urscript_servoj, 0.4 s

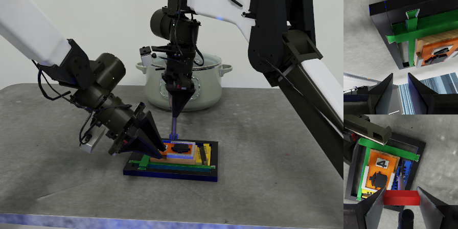R joints 41 140 144 -90 -5 -63, 361 19 104, -3 12 -99, 97 22 0, 46. L joints -29 92 44 -12 39 -115, 247 39 58, 2 -74 -67, 97 -15 19, 21. Camera -338 -46 368, 93 9 -37, 10 -99 0
servoj([0.7124, 2.4421, 2.5176, -1.5734, -0.0857, -1.0961]) # right
rq_move(123) # right
servoj([-0.4984, 1.6074, 0.7742, -0.2170, 0.6817, -2.0061]) # left
rq_move(194) # left

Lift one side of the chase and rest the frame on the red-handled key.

servoj([0.7141, 2.4443, 2.5113, -1.5823, -0.0563, -1.0978]) # right
rq_move(153) # right
servoj([-0.4836, 1.6566, 0.7771, -0.2119, 0.7048, -2.1134]) # left
